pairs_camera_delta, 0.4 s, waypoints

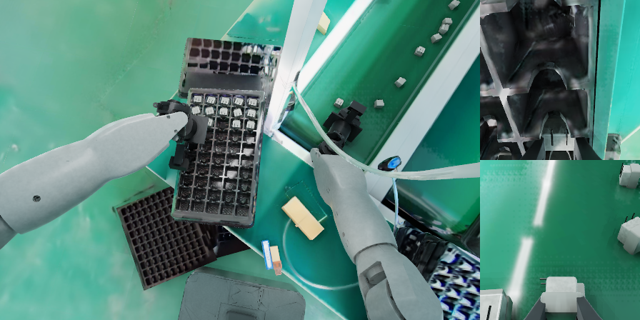R 353 -159 989, 51 -68 52, 84 54 -12, 17. L -127 -77 838, 4 2 100, -98 -17 4, 18. Camera 918, -1 -21 -98

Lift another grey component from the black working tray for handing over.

R: position x=+0 y=+0 z=+0 rotation rx=-0.1 ry=-0.1 rz=+0.0 grip=+13 | L: position x=+0 y=+0 z=+1 rotation rx=-0.1 ry=-0.1 rz=-0.1 grip=-6
